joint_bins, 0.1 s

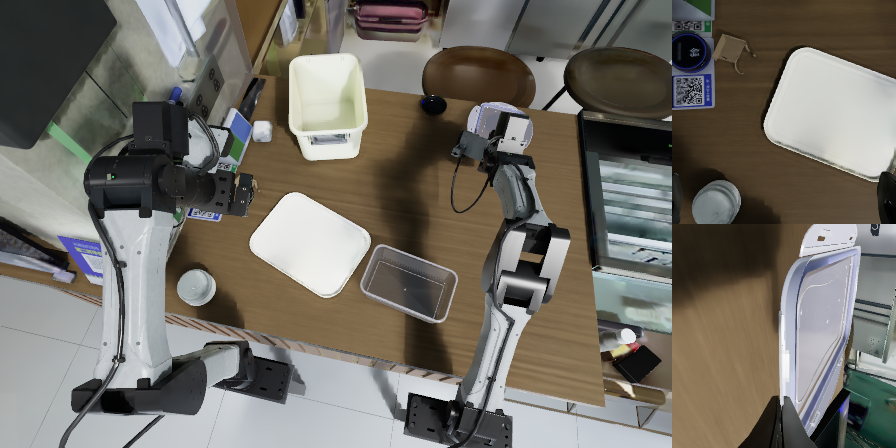R joints 0 140 116 -19 8 -85, 648 -257 86, 73 -14 -67, 67 -9 74, 1. L joints 13 76 99 -84 5 11, 273 277 320, 49 1 -87, 1 -100 -1, 97. Camera -11 -10 873, 42 13 -90, 22 -98 -4

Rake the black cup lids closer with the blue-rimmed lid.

128 121 126 114 128 129 0 128 128 128 128 128 128 253
